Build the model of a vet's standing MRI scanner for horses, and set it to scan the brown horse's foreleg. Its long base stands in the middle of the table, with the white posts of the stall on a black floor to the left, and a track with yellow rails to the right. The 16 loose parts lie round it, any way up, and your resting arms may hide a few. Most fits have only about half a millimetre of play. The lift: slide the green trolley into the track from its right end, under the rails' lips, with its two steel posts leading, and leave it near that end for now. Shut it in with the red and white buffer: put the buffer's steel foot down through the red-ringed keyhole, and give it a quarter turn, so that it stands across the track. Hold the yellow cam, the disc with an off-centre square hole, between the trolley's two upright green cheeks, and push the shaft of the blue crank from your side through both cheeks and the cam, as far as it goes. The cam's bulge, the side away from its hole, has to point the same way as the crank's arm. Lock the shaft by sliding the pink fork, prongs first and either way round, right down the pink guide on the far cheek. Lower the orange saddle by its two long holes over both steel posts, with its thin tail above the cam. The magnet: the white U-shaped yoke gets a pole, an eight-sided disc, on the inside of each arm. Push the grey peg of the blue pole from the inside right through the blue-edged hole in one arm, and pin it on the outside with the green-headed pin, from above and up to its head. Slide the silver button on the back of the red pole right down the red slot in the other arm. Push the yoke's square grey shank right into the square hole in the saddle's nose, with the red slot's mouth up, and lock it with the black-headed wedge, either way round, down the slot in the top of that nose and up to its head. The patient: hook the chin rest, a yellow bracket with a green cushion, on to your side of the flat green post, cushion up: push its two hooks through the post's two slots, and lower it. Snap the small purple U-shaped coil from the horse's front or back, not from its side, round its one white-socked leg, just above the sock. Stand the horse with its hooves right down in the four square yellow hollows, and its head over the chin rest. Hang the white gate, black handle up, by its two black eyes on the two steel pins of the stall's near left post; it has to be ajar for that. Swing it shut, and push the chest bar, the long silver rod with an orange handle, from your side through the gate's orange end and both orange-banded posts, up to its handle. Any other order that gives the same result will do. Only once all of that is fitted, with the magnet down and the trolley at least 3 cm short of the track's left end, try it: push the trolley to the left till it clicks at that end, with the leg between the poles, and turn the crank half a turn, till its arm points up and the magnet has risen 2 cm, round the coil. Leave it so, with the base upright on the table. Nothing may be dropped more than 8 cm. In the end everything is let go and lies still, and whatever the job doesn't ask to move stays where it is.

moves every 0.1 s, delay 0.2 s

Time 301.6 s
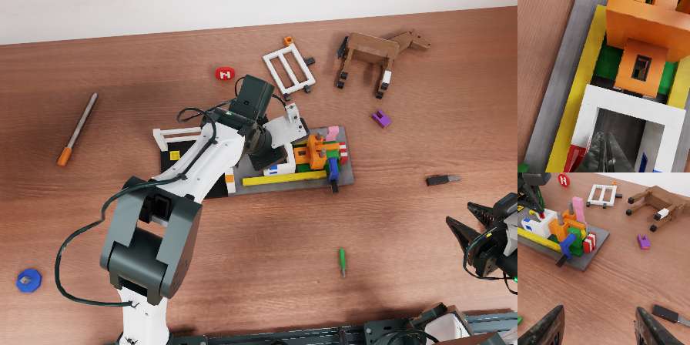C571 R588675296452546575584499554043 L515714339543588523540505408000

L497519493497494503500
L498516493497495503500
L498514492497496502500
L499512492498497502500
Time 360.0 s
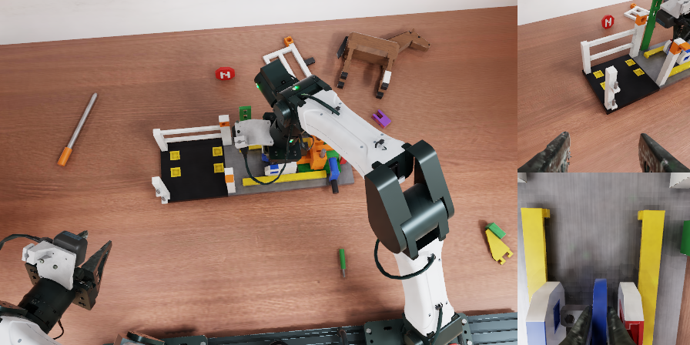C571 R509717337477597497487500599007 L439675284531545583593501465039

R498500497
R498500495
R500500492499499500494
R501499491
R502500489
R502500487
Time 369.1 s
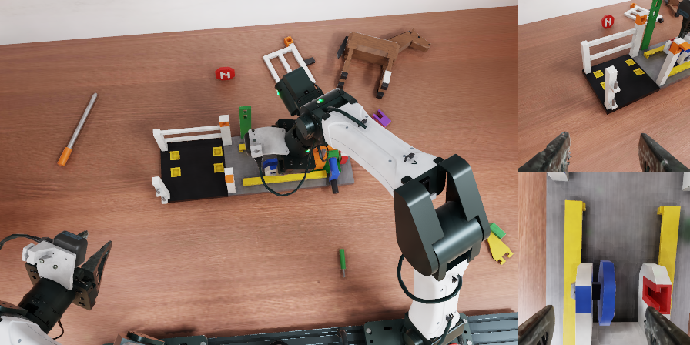C571 R512712332468595499485496599055 L439675284531545583593501465039

R499509497498501498480
R500503500499501499491
hold
hold
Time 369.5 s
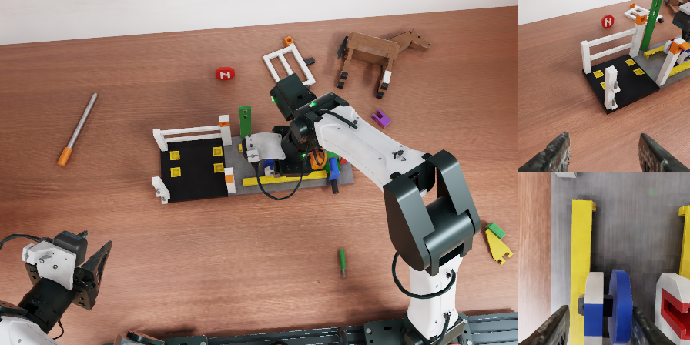C571 R512716330470595495485500599036 L439675284531545583593501465039

hold
R500499501501500499492
R500499501501500500492
hold
hold
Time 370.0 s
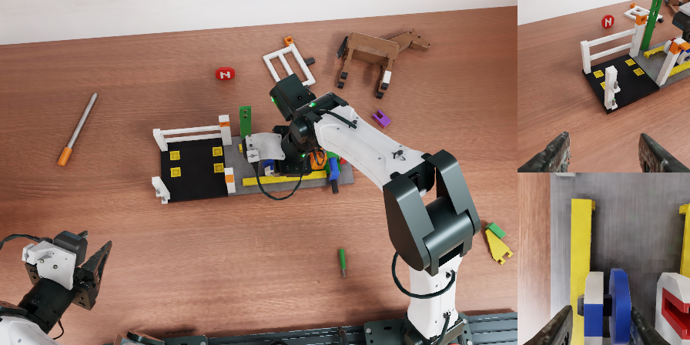C571 R512717330470595495485500599031 L439675284531545583593501465039

hold
hold
R500499500500500500480
R500499500500500500480
R500499500500500500492
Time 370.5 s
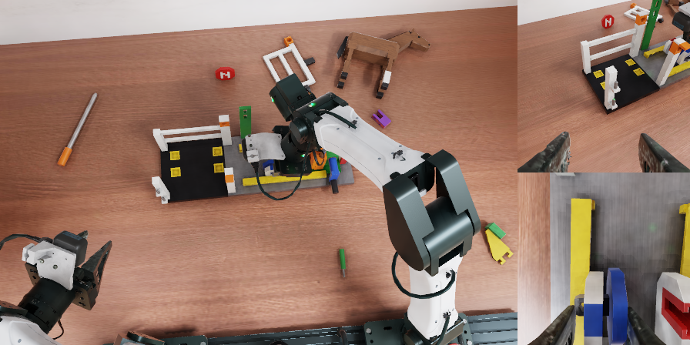C571 R512717330470595495485500599023 L439675284531545583593501465039

R500499500500499500493
R500499500500499500493
hold
hold
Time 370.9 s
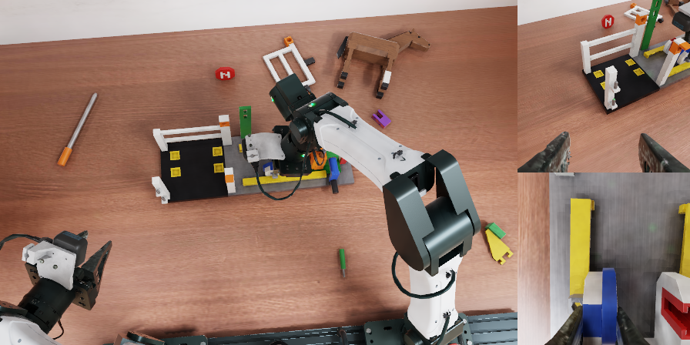C571 R512717330470595495485500599017 L439675284531545583593501465039

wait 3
R499499501
R499499501
R499499502
R499499501
R499499502
R499499502
R499499502
R499499501
hold
R500499501500500500514
R500499500500500500514
R499499500500501500509
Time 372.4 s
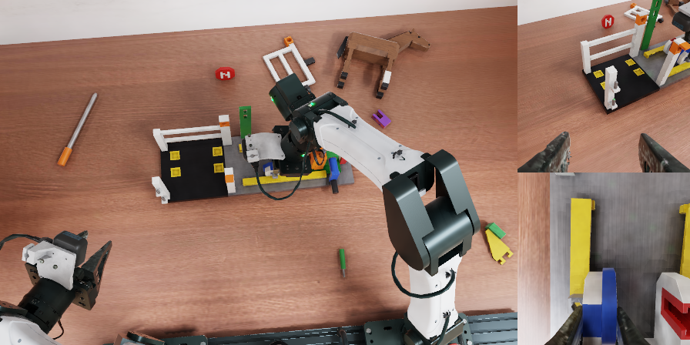C571 R512717330470595495485500599019 L439675284531545583593500465039

R501502498
R501502498
R501502498
R501502498
R501502498
R501502498
R501502498
R501502498
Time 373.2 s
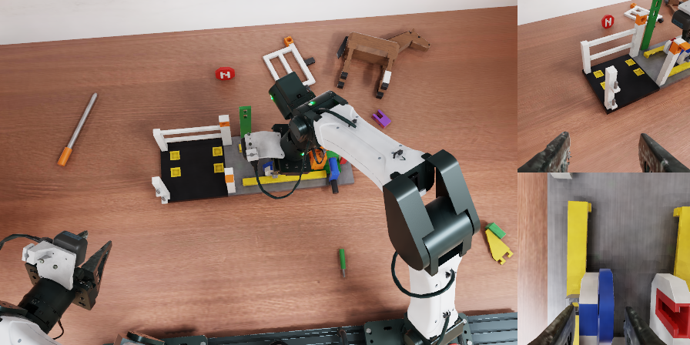C571 R511716330470595496485499599030 L439675284531545583593500465039

R501501498
R501502498
R501501498
R501501498
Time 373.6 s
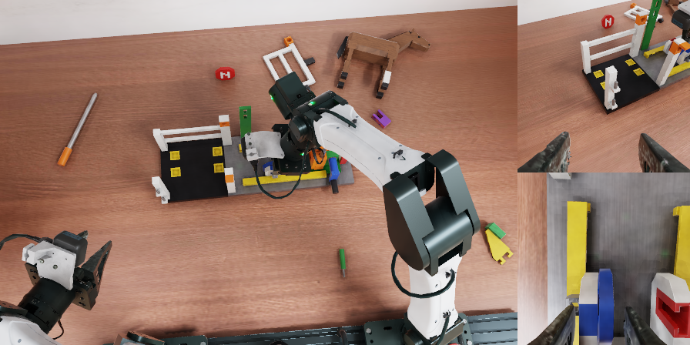C571 R512716330470595496485500599030 L439675284531545583593500465039

R501501498
R501501499
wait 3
R505489501
R509478502
R510467505502501502500
R509457508503501503500
R507459497500507501506
R502464486498512499506
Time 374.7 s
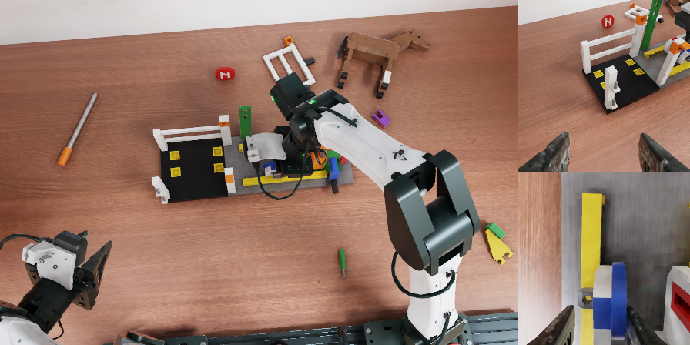C571 R514715328473596492486504599030 L439675284531545583593500465039

R500471479496517497500
R499479476495520496500
R502484473493522494500
R504485475493523493500
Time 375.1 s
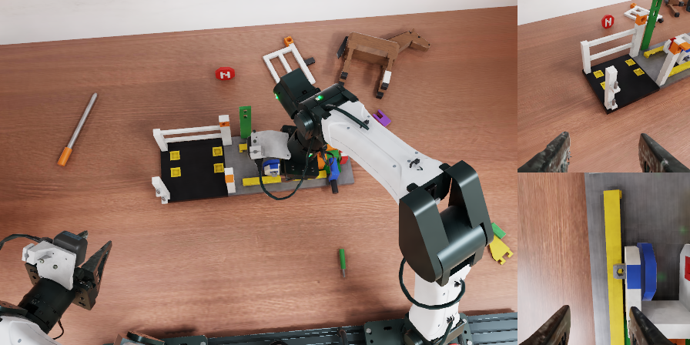C571 R516707323476596489496511599036 L439675284531545583593500465039

R505484476494524493500
R505484476495524492500
R507485477496524492500
R508487479496524492500
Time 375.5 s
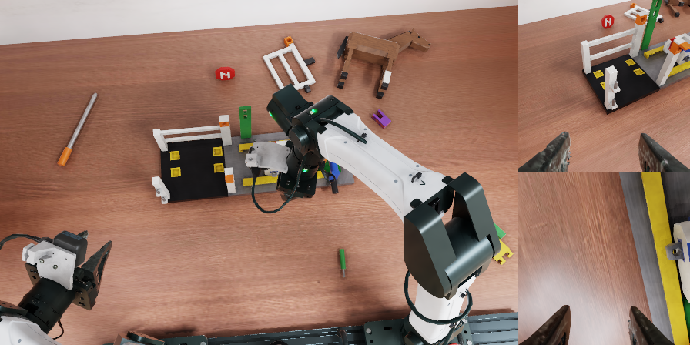C571 R518706313483597482519521596036 L439675284531545583593500465039

R510489481496524491500
R511490482496524491500
R513492484497524491500
R514492486497523491500
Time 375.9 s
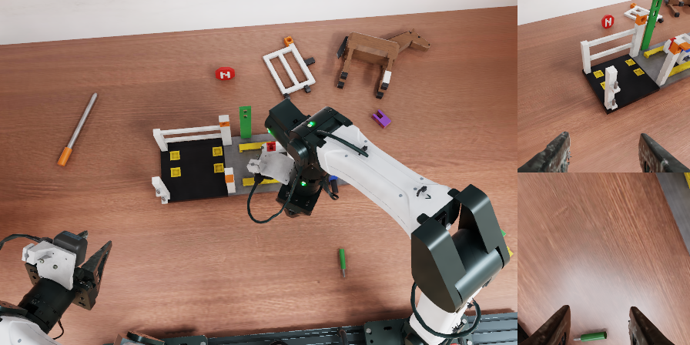C571 R521705304490597477542525587036 L439675284531545583593500465039

R516494489497524491500
R517496492498524491500
R518497494497524491500
R520498496497524490500
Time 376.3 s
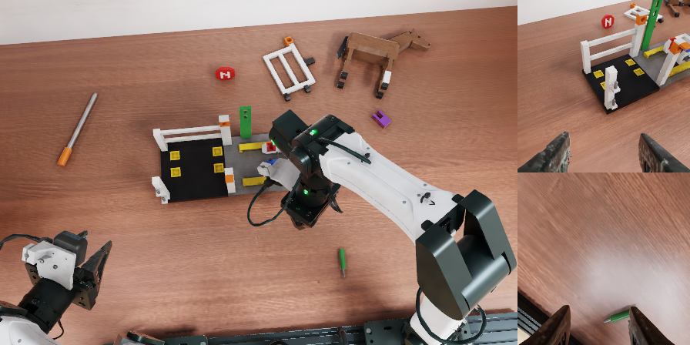C571 R526705298496596472563524574036 L439675284531545583593500465039

R521499497497524491500
R522501499497524491500
R522502499496524491500
R522503500496523491500
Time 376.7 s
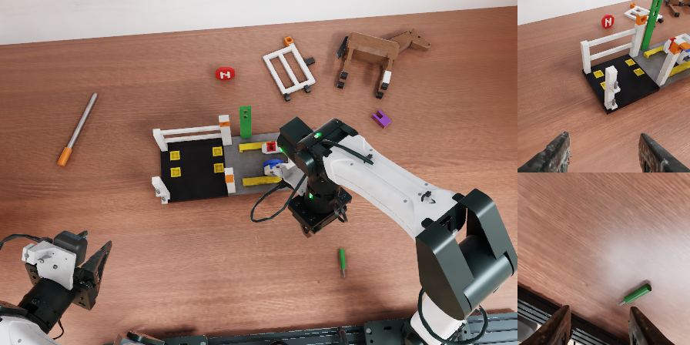C571 R533708294501593465582519554036 L439675284531545583593500465039

R522504499495523491500
R522506499495523491500
R516504500496517493500
R514505499496515494500
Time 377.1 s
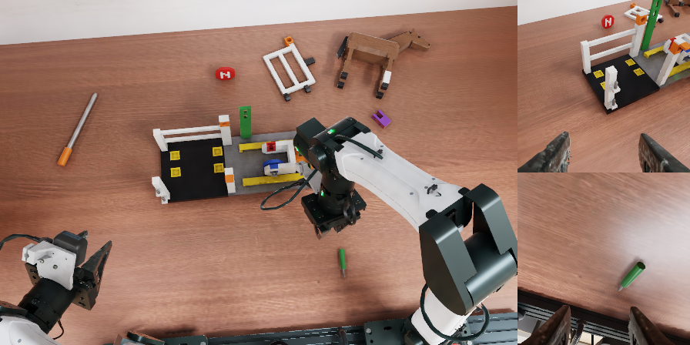C571 R539709293502591460592514536036 L439675284531545583593500465039

R514506499496514494500
R515507498495514494500
R510505499496511495500
R509503499497510496500
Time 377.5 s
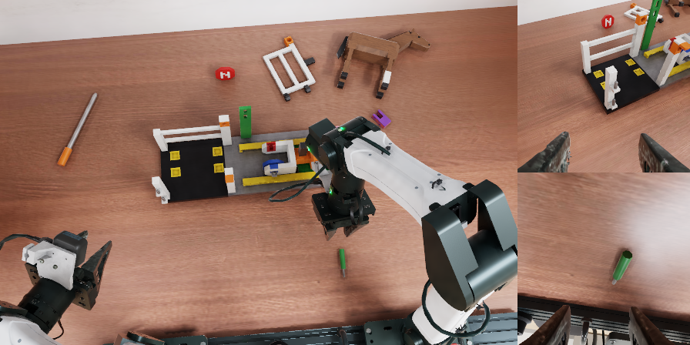C571 R543710292502590456597508521036 L439675284531545583593500465039

R509503499497509496500
R510503499496510496500
R510504499496510496500
R510504498496510496500
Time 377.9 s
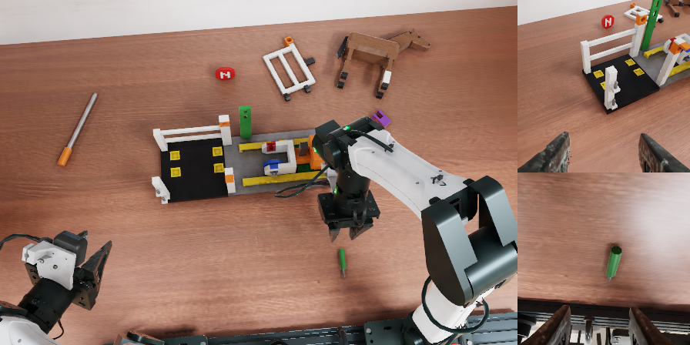C571 R546711291502588453599504512036 L439675284531545583593500465039

R507503499497508497500
R504502500498506499500
R503501501499504500500
R503501501499503500500
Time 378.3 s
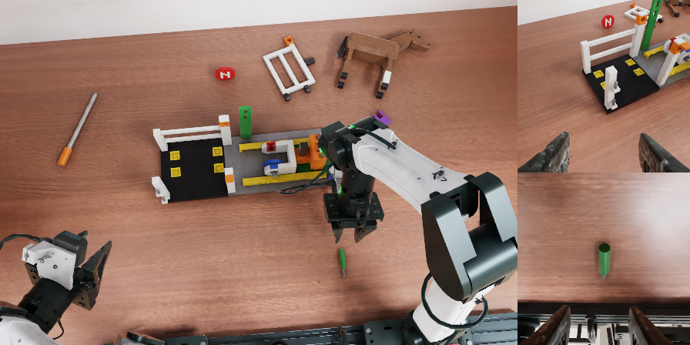C571 R548712290502587450600501505036 L439675284531545583593500465039

R502500502
R502500502
hold
hold
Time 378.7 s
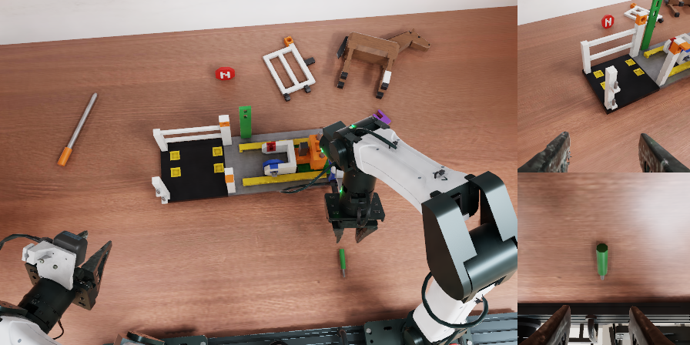C571 R549713291502586450600500503036 L439675284531545583593500465039

hold
hold
hold
R498510495
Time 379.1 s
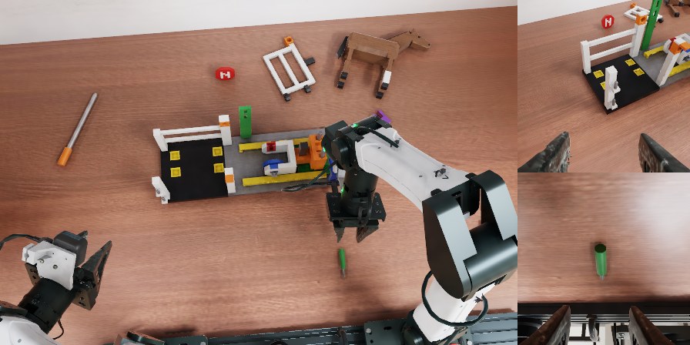C571 R549713291501586449600500502036 L439675284531545583594500465039

R498519489501498500500
R498517489
R498516488
R496517490
R497513491
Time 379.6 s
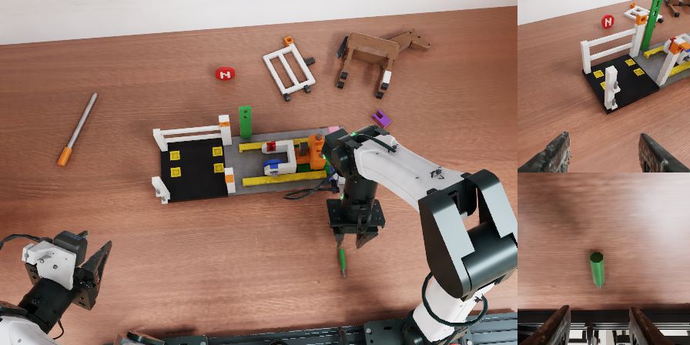C571 R550717288501586449600500501036 L439675284531545583593500465039

R497512491
R497512493
R497511493
R497509493
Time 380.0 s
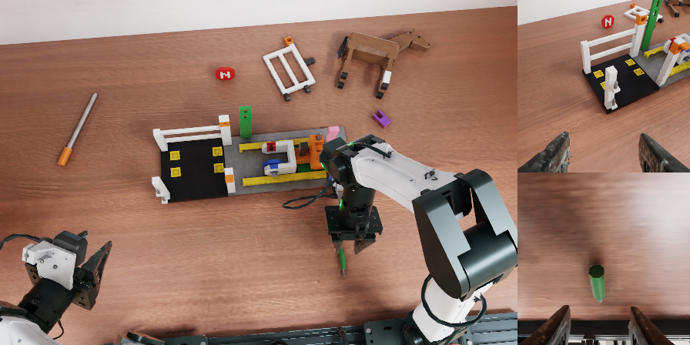C571 R549721286501586449600500502036 L439675284531545583594500465039

R497509494
R497509494
R497509494
R497509494
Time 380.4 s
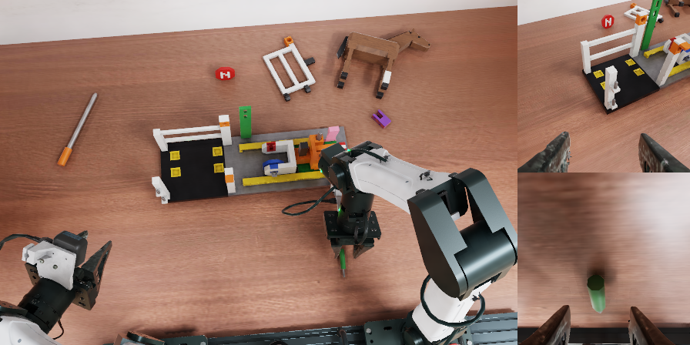C571 R549724284501586449600500502036 L439675284531545583594500465039

R497507495
R498504496
R497503498
R497503499501497501488
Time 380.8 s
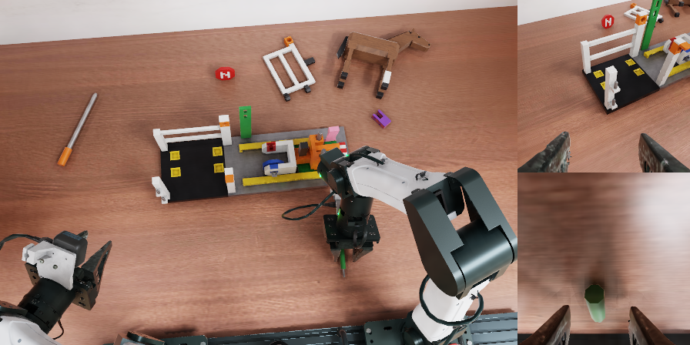C571 R549726283501586449600500501036 L439675284531545583594500465039

R497503499501497501488
R497502499501497501494
R498501498
hold
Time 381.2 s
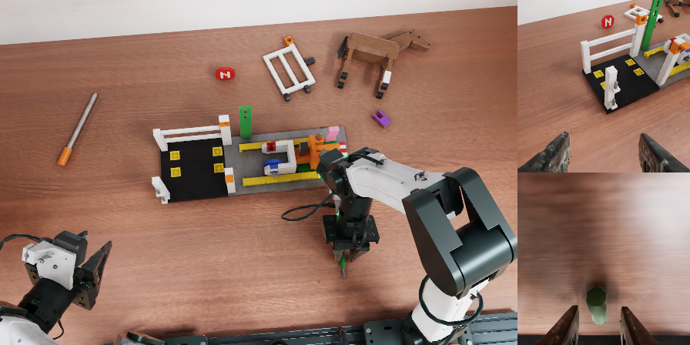C571 R549726283501586449600500502025 L439675284531545583594500465039

hold
R500500500500499500492
R500500501500499500492
hold
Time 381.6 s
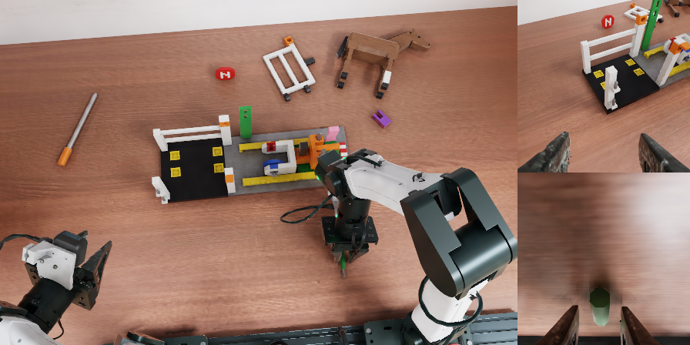C571 R549727282501586449600500503023 L439675284531545583594500465039

hold
hold
hold
R500500501500500500483
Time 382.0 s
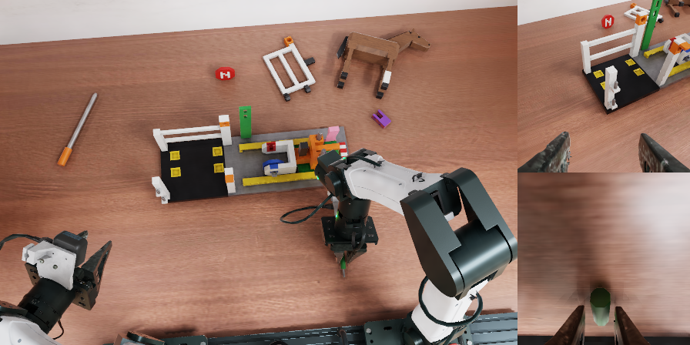C571 R549727282502586449600500504018 L439675284531545583594500465039

R500500501501500500483
R500500501501500500492
R500500501501500500492
R500500501501500500492
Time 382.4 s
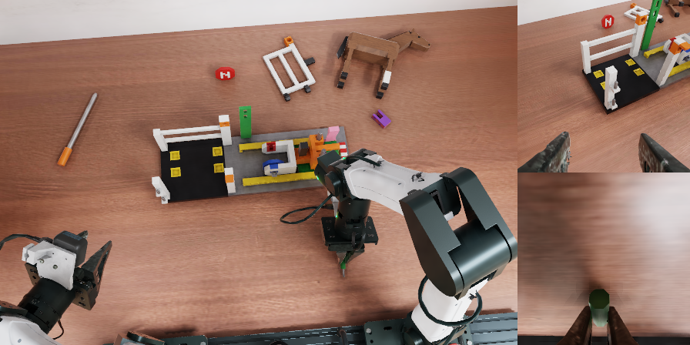C571 R549727282502586449600500504009 L439675284531545583594500465039

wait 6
R500487499
R501475499
R498474508506498500492
R492481522514495500492
R488487531520492500492
R488490535523492499492
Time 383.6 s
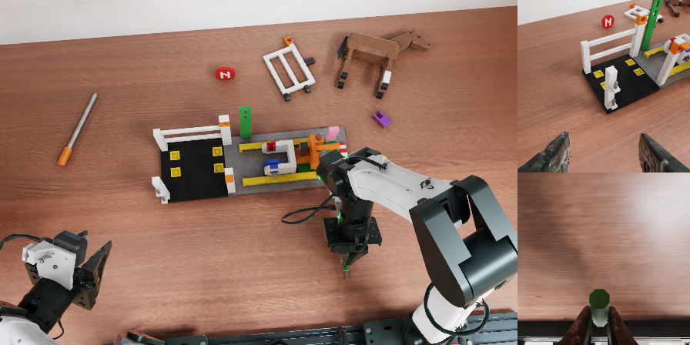C571 R549722282503587450600500505009 L439675284531545583594500465039

R487488537525493499492
R486486539526493499492
R484482539526494499492
R482479539526495499492
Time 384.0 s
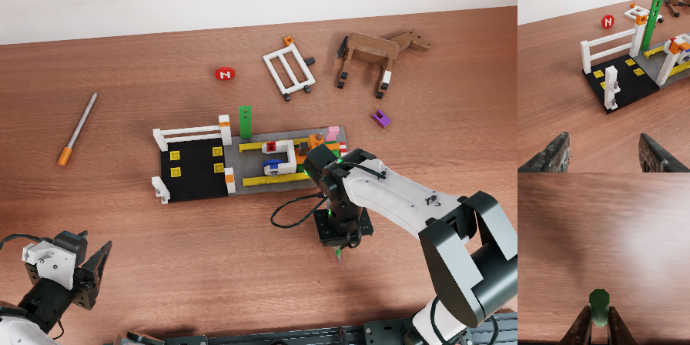C571 R544720291506596473598498517009 L439675284531545583594500465039

R481474539527496500492
R480471538527497501492
R479468538528498502492
R477466537528499503492
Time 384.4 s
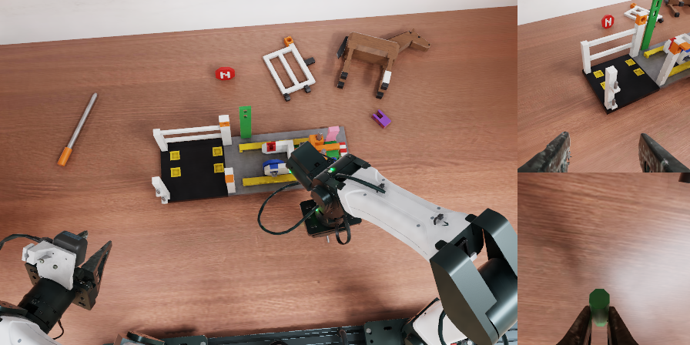C571 R538716299506600495597495524009 L439675284531545583594500465039

R477464535527499504492
R477462534527500505492
R476461533527501505492
R476460531527501506492
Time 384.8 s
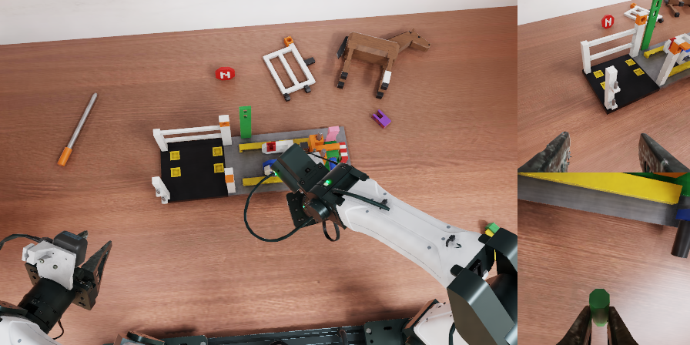C571 R530710308501598522596493528009 L439675284531545583594500465039

R476461529527502506492
R478461528527503507492
R480467524526504506492
R484473521525504506492
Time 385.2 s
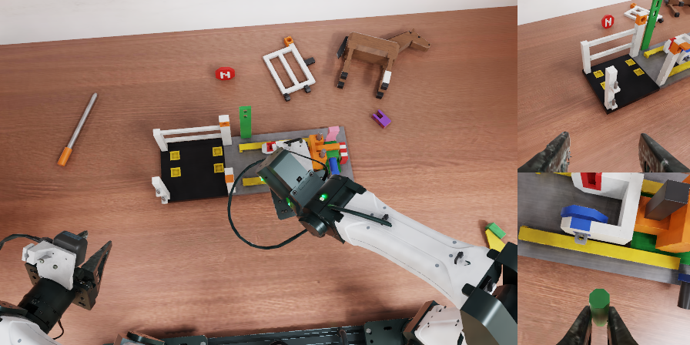C571 R519701316491588547595494529009 L439675284531545583594500465039

R489485516524505504492
R493493514523506503492
R499505511523507502492
R505517508522508500492
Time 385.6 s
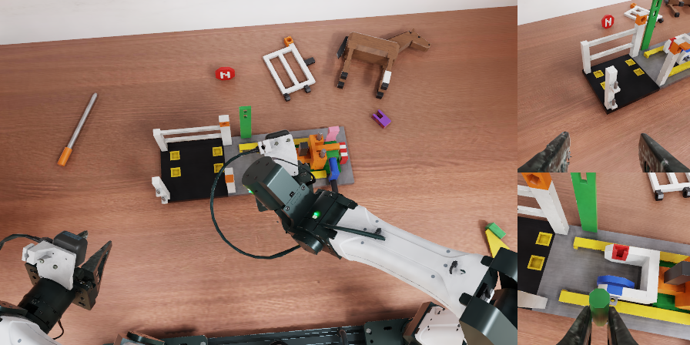C571 R509693323481569570596499528009 L439675284531545583594500465039

R516530501520509497492
R523532496518510495492
R523524496512509494492
R521521498507508493492
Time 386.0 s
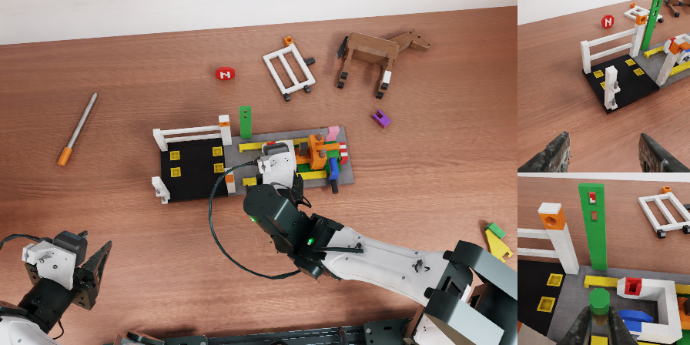C571 R506695324477545586597504523009 L439675284531545583594500465039

R516516500505506495492
R513517499504505496492
R510517500502504495492
R508516502501503495492
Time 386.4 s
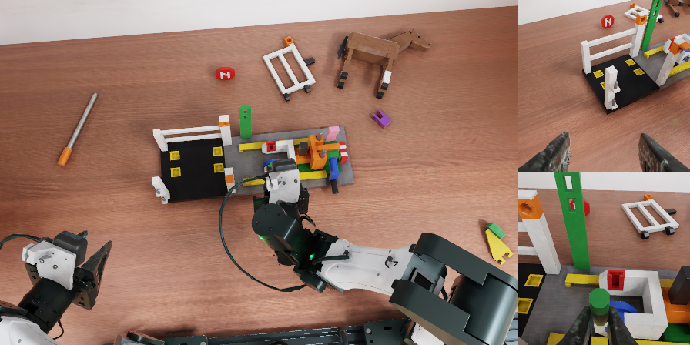C571 R511701323483537591598501518009 L439675284531545583594500465039

R507513503500502496492
R507513504500502497492
R507513505500502497492
R507513505499502497492
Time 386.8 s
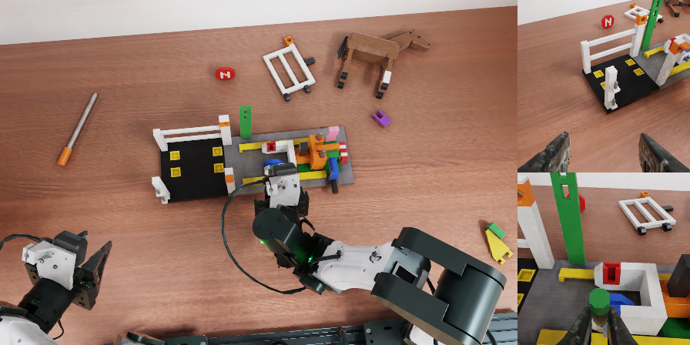C571 R511704323484535592598500517009 L439675284531545583594500465039

R508511504499502497492
R507507503499502498492
R507506503499502498492
R507506503499502498492
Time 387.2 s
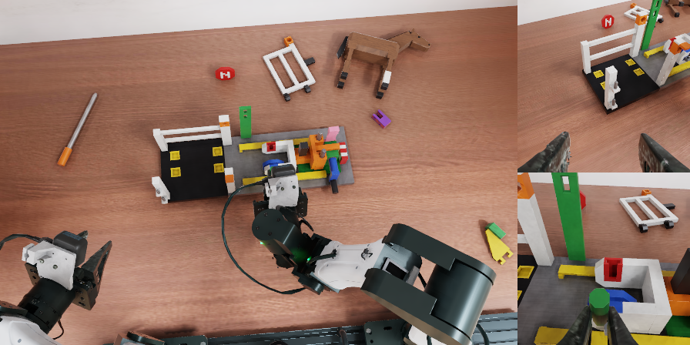C571 R511706324484535592598499518009 L439675284531545583594500465039

R507506503499502498492
R506506503499502498492
R505504502
R503502501
R502501500
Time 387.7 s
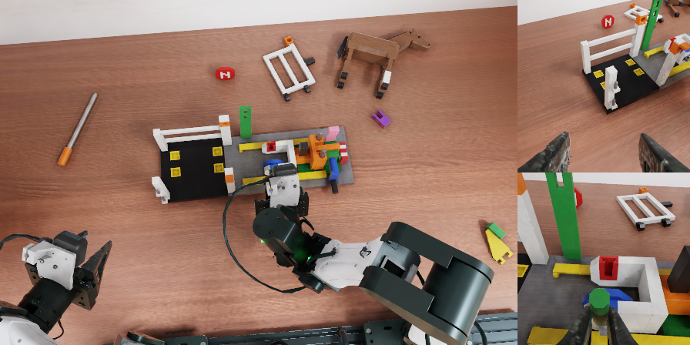C571 R512707324485536592599498516009 L439675284531545583594500465039

hold
hold
hold
hold
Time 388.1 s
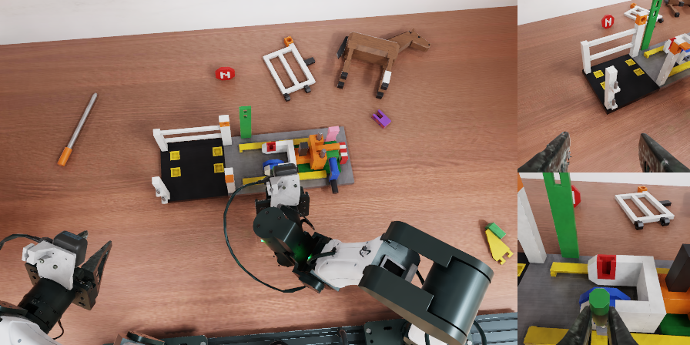C571 R512707324486536592599498516009 L439675284531545583594500465039

R500497500
R499494499
R498494500501502502492
R497493502503503503492
R496494503503503504492
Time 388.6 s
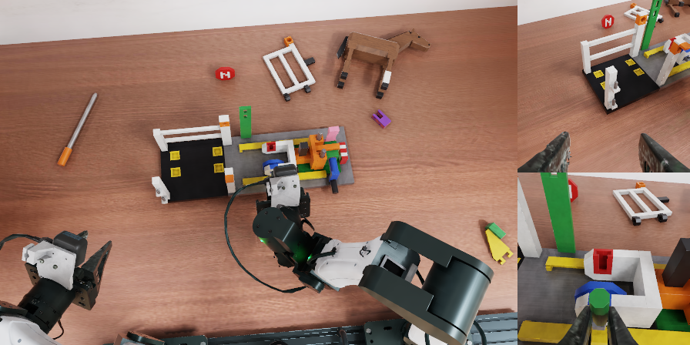C571 R513708324487538592599495516009 L439675284531545583594500465039

R496497503502502504492
R494496503502501504492
R493493503502500504492
R493492503502500504492
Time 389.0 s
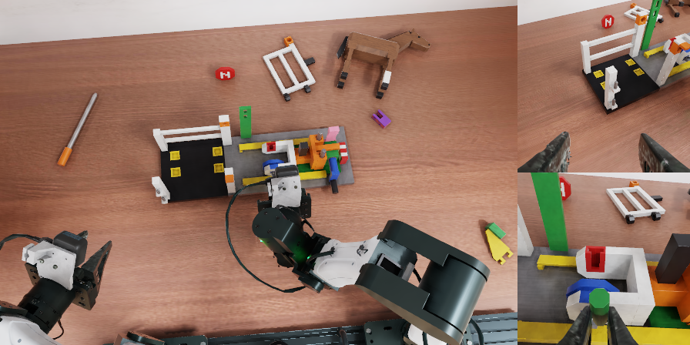C571 R514709324490537592599494513009 L439675284531545583594500465039

R493492503502500505492
R493492502502500505492
R493492502502500504492
R494493502502500504492
R494494502502500503492
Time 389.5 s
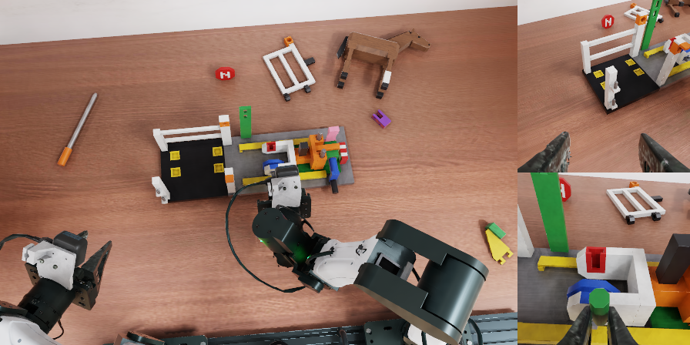C571 R514709324490537592599495513009 L439675284531545583594500465039

R494495502
R496498501
R498499500
hold
